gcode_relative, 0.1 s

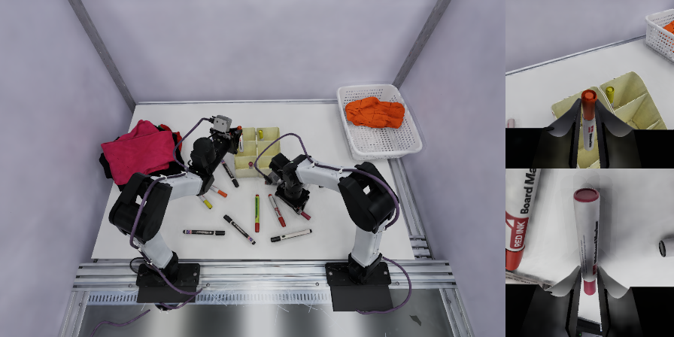R 222 -134 21, -2 -2 -100, 75 -66 0, 15. L 440 79 206, 87 -48 2, -48 -87 6, 14. Camera -160 16 970, 51 1 -86, 0 -100 -2

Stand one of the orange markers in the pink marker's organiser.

T1 G91 G1 X-4.3 Y-12.0 Z5.7 A0.0 B-0.5 C8.2 S0.0
T2 G91 G1 X0.0 Y-0.3 Z-12.8 A-0.2 B-0.1 C-0.1 S0.0
